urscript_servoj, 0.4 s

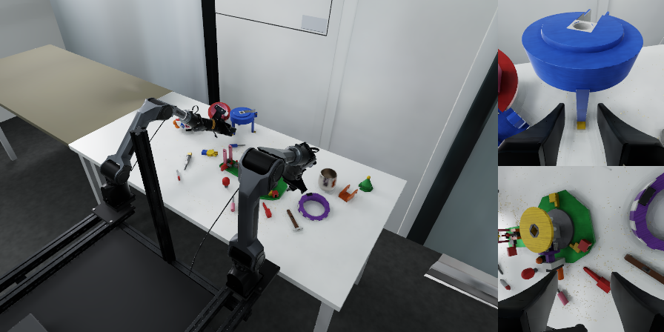R joints 0 97 -61 34 51 -8, 350 -208 135, 22 40 -89, -17 -88 -44, 59. L joints 1 139 -91 44 -21 -34, 623 259 42, 84 -20 -50, -24 -97 0, 37. Camera -458 -636 948, 63 45 -63, 59 -81 1
servoj([0.0024, 1.6880, -1.0640, 0.5850, 0.8896, -0.1355]) # right
rq_move(104) # right
servoj([0.0165, 2.4239, -1.5869, 0.7597, -0.3597, -0.5926]) # left
rq_move(161) # left

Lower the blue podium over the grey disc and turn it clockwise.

servoj([0.0103, 2.4575, -1.6371, 0.7807, -0.3441, -0.6192]) # left
rq_move(255) # left
